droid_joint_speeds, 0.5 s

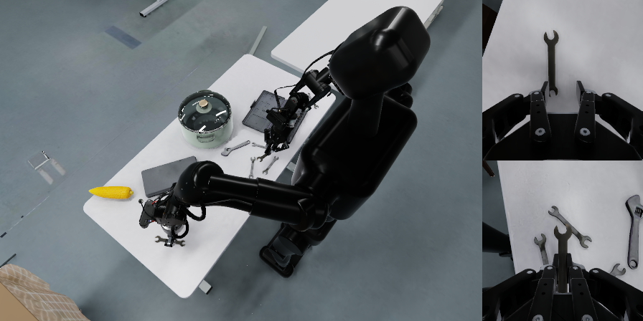R joints 72 -29 -16 95 -110 19 10, 298 -53 70, 9 53 -85, 99 -17 0, 12. L joints -94 32 81 -72 -1 -22 -2, 339 450 62, 12 7 -99, 54 -84 0, 43. Camera -53 507 1113, 34 -37 -86, -75 -66 -1

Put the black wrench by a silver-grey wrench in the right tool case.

[-0.02, -0.32, -0.07, -0.05, -0.09, -0.17, 0.19, 1.00, 0.00, 0.00, 0.00, 0.00, 0.00, 0.00, 0.00, 0.50]
